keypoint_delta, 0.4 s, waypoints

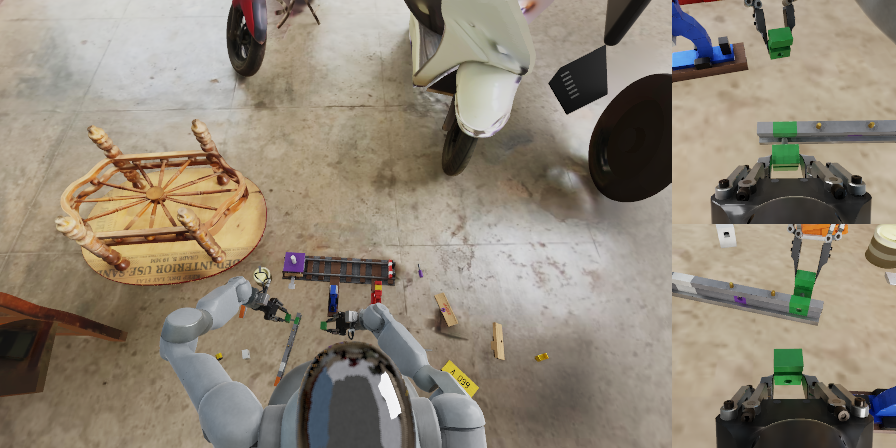R -55 1492 301, -65 76 5, 2 -4 100, 30. L -226 1487 339, 49 86 -13, -25 0 -97, 30. Camera 1541, -1 88 47, 100 1 0

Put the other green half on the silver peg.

R442503498488486554494490494 L500500500508500529492500471
